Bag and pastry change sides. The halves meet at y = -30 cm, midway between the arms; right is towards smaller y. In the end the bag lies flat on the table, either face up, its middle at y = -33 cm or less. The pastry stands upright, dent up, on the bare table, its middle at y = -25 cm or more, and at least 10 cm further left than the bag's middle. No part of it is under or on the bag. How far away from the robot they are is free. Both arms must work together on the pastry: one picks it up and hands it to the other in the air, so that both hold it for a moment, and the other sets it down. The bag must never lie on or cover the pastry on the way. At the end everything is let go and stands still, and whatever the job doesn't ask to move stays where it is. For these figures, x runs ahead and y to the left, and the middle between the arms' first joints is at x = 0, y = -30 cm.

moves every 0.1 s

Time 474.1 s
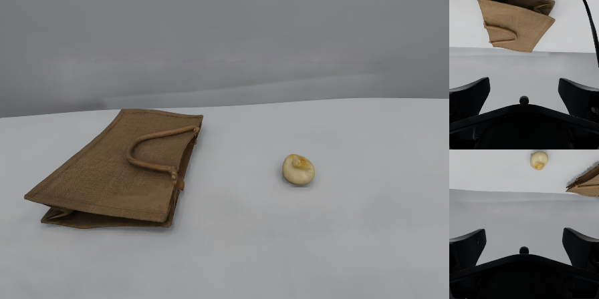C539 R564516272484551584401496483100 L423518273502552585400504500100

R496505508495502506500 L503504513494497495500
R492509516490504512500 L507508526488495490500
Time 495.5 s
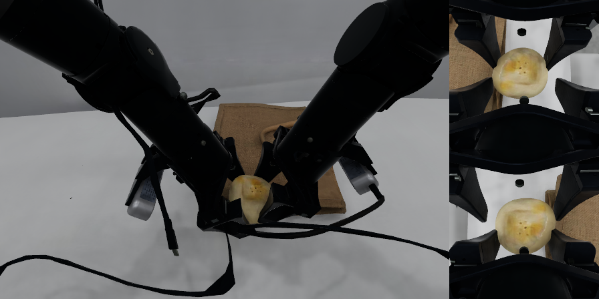C539 R507570302454589499502502600061 L499570300547588498501497400088

L503503505502500500488
L502503505502500501488
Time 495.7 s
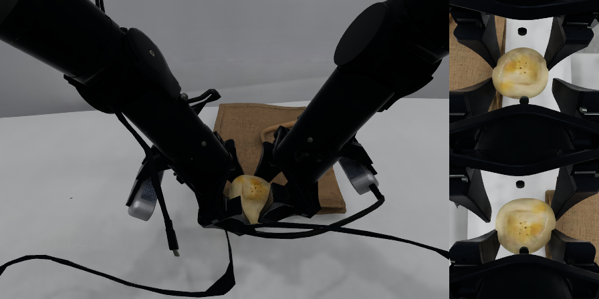C539 R507570302454589499502502600061 L500570300546589498501497400079

L502501505502500500488
L502500503501500500488
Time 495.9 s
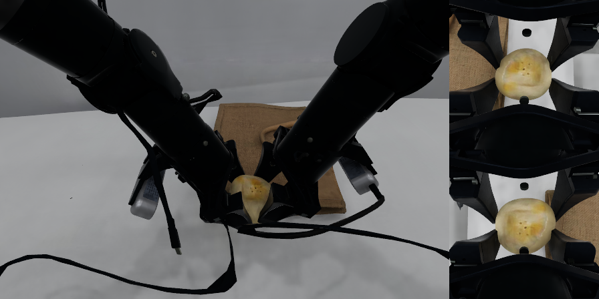C539 R507570302454589499502502600061 L500570301546589499502498400070

L501500501501501500488
L501500500501501500488
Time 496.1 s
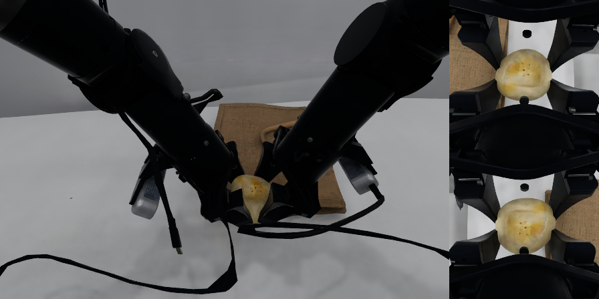C539 R507570302454589499502502600061 L500570301547589499501498400064

L500501500500501500488
L500500500500501500494
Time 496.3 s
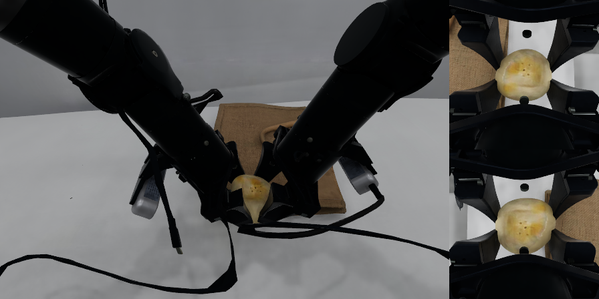C539 R507570302454589499502502600061 L500570301547589499501499400064

L500500500500500500494
L500500500500500500494
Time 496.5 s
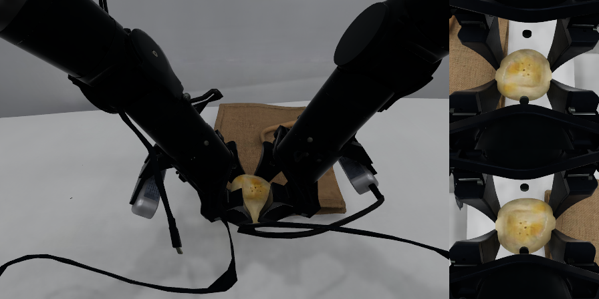C539 R507570302454589499502502600061 L500570301547589499501499400064

L500500500500500500504
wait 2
R500500500500500500534
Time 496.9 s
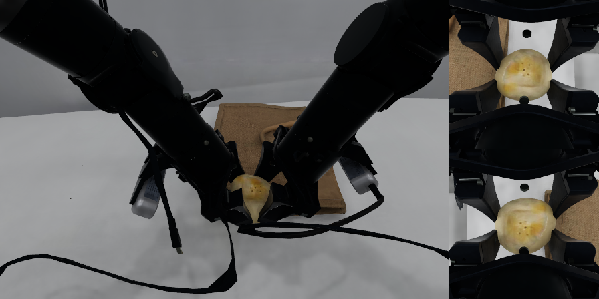C539 R507570302454589499502502600067 L500570301547589499501499400064

R500500500500500500534
R500500500500500500522
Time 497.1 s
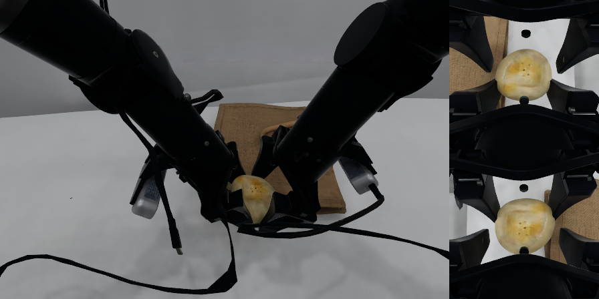C539 R507570302454589499502502600092 L500570301546589499501499400064

hold
hold
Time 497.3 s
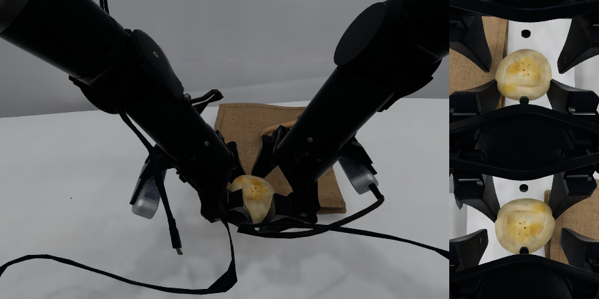C539 R507570302454589499502502600095 L500570301546589499501499400064

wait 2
R513496500 L485501504
R525493500 L471502508
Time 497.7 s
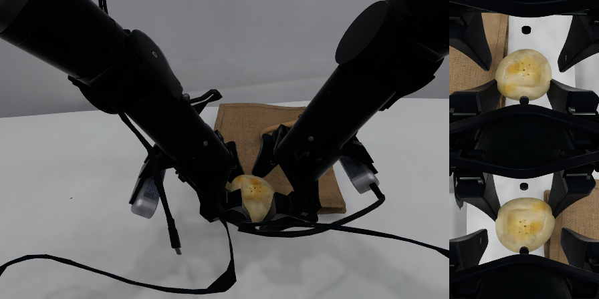C539 R508569302454589500503501600095 L498571302546589500501499400064

R534491498 L460503510
R538490494499499500505 L456502509
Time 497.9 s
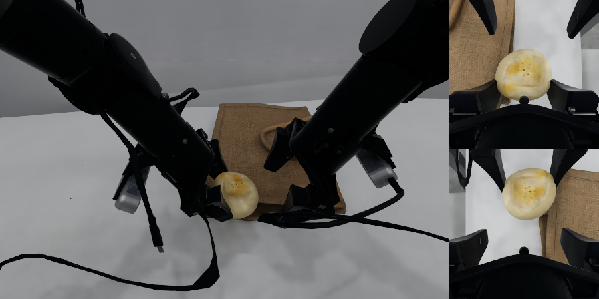C539 R513567303453588502505501600096 L492572305546589501502500400064

R538490491498498499505 L456501507
R538490490499497499500 L457501506
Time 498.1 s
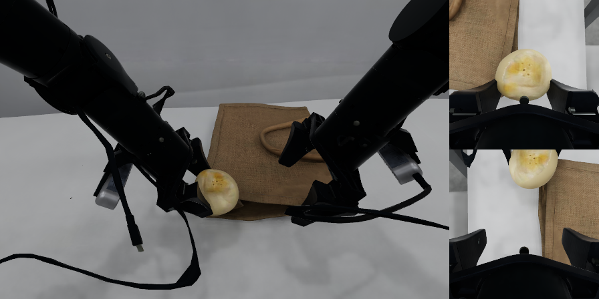C539 R518564303453588502506501600099 L484572308546589501502501400064

R539490489499497499500 L457501505
R539490487499497499500 L458501505
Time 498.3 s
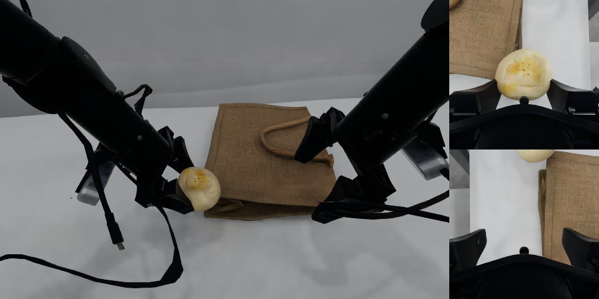C539 R524562302453588502506501600099 L477573310546589501502500400064

R538489486498497499500 L458501504
R540488485498497499500 L459503504
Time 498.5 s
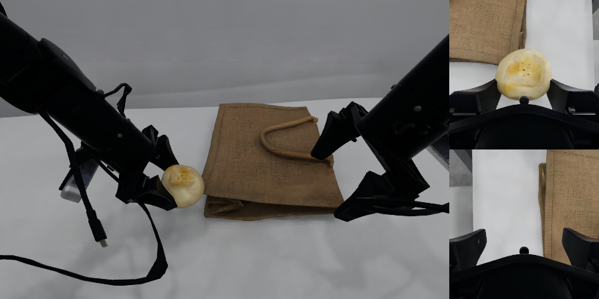C539 R530560301452588502506501600099 L470573312547588502503500400064

R542488484498497499500 L459506503
R537490485498497499500 L465507500499503500500
